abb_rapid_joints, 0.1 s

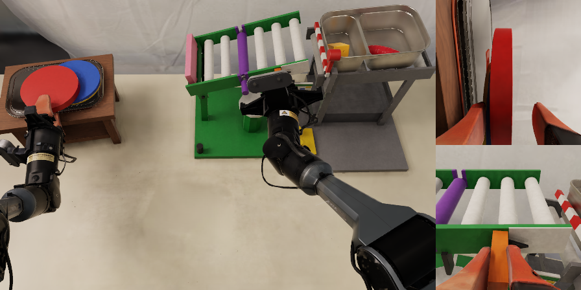R joints 30 108 -72 73 -34 -75, 514 -149 243, 96 -9 -26, -1 -95 31, 15. L joints 10 112 -44 -1 -61 -90, 493 361 192, 99 15 -1, 1 0 100, 39. Camera -2 -8 849, 51 -1 -86, -2 -100 0
T_ROB_R: MoveAbsJ [29.8,108.1,-71.7,72.5,-33.7,-75.1], vmax, fine, tool0;
T_ROB_R: g_MoveTo 15.0;
T_ROB_L: MoveAbsJ [9.9,111.9,-44.4,-1.5,-60.9,-89.6], vmax, fine, tool0;
T_ROB_L: g_MoveTo 38.9;

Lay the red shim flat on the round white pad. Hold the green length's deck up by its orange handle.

T_ROB_R: g_MoveTo 0.0;
T_ROB_L: MoveAbsJ [9.9,112.3,-44.3,-1.4,-60.8,-89.6], vmax, fine, tool0;
T_ROB_L: g_MoveTo 36.4;
